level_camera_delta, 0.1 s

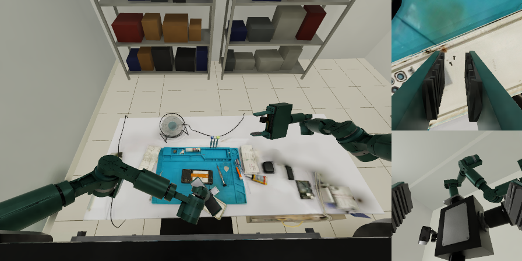R 246 544 392, -93 -20 -30, 1 83 -56, 80. L 61 813 157, 18 98 12, 58 0 -81, 17. Base. Camera 847, 0 83 56, 100 1 0

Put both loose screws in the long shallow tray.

R500500500500500500500 L499503501500500500499 B500500500
